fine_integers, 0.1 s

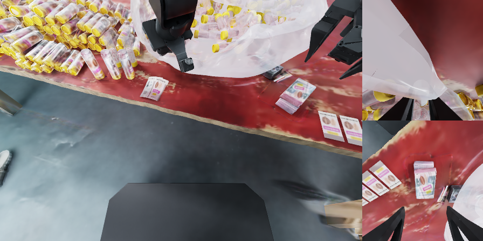R 438 -236 104, 9 -10 -99, 74 68 0, 58. L 601 73 14, 39 22 -89, -50 87 -1, 19. Base. Camera 219 25 274, 51 0 -86, 0 -100 1
43817,-23602,10391,12129,27662,-861,5812,60079,7326,1356,-6974,25905,1562,1863,0,0,0

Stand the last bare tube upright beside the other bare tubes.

43811,-23610,10383,12115,27682,-837,5844,59622,6970,1453,-7084,25890,1508,0,0,0,1
